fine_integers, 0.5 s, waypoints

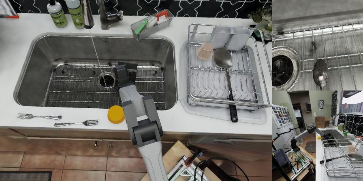R 543 -289 109, 53 -46 -71, -75 -65 -13, 47. Camera 150 0 1001, 33 -31 -89, -69 -73 0
54331,-28852,10920,24576,-11965,10787,4680

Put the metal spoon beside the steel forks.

57651,-32432,4996,24045,-11552,11454,4846
